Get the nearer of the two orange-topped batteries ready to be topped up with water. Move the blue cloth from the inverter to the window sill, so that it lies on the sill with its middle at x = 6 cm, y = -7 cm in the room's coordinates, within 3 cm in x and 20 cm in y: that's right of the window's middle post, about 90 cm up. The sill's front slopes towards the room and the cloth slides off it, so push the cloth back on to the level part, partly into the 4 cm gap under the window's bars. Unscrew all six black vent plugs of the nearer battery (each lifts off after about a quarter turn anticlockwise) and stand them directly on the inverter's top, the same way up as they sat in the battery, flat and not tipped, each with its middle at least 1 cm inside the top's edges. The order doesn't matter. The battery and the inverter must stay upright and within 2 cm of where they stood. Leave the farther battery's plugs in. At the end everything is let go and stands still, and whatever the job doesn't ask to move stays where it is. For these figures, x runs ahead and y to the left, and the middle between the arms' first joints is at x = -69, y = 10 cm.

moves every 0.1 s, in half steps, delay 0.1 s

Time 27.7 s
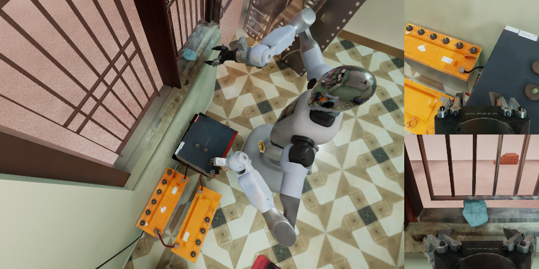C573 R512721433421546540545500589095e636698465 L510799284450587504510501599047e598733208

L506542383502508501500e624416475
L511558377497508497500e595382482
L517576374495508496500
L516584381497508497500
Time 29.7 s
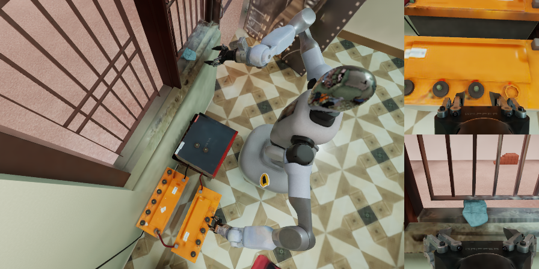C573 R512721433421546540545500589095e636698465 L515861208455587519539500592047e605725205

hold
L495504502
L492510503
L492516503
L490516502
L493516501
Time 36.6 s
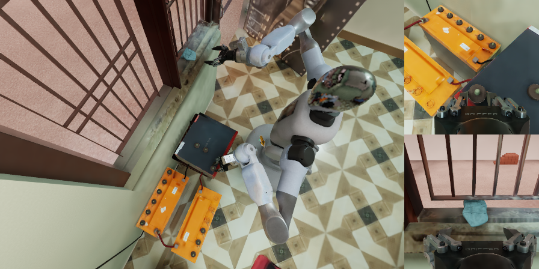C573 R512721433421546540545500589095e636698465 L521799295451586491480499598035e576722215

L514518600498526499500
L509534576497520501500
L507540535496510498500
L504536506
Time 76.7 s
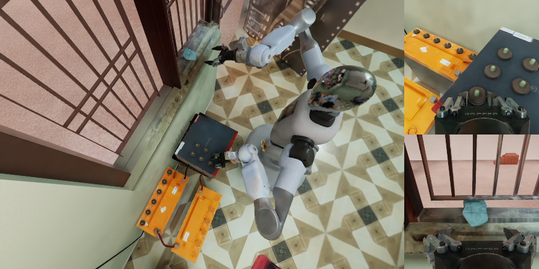C573 R512721433421546540545500589095e636698465 L515806298436577496494500600041e572717216

hold
hold
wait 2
L500482500
L500462500
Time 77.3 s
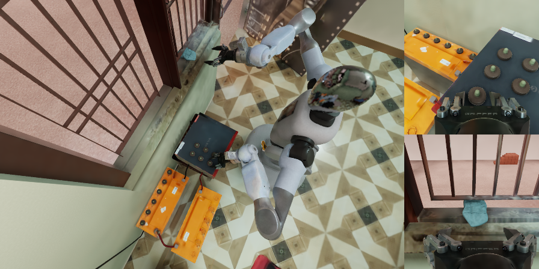C573 R512721433421546540545500589095e636698465 L516806297436577496494501600047e573718216

L494428508503502497500
L491408511503502493500
L481414514504500495500e503506499
L477434512502500494500
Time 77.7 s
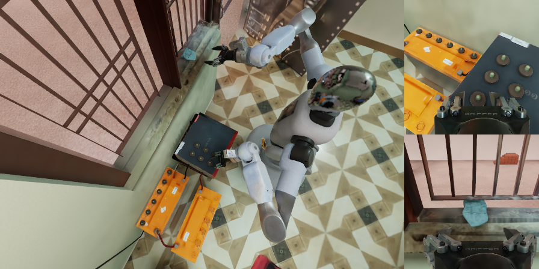C573 R512721433421546540545500589095e636698465 L516794297441581496494501600047e579725213

L485466504
L487482501
hold
hold
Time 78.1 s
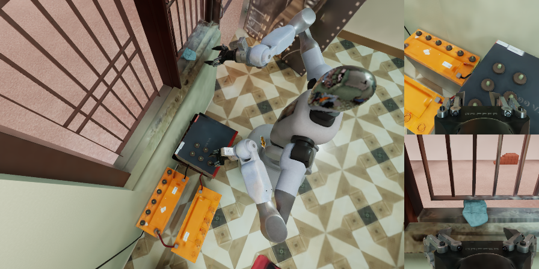C573 R512721433421546540545500589095e636698465 L514788298443582496494501600047e577723214

hold
hold
hold
hold
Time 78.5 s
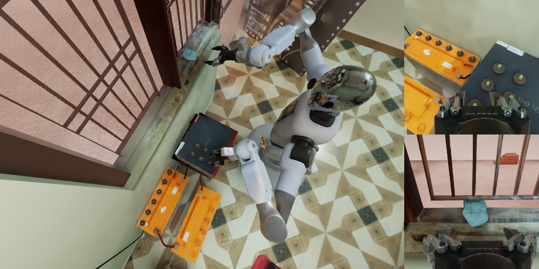C573 R512721433421546540545500589095e636698465 L514788298443582496494501600047e577723214

hold
hold
hold
hold
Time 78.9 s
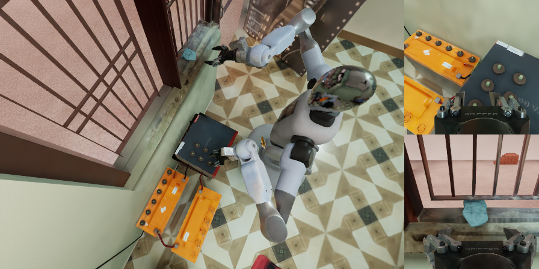C573 R512721433421546540545500589095e636698465 L514788298443582496494500600047e577723214

hold
hold
hold
hold
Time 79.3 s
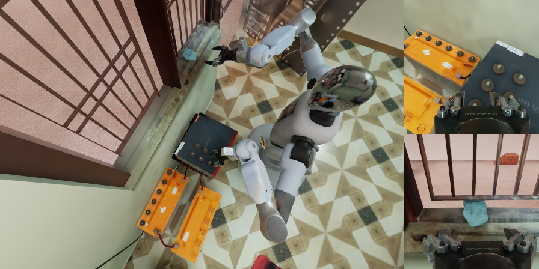C573 R512721433421546540545500589095e636698465 L514788298443582496494500600047e577723214

done
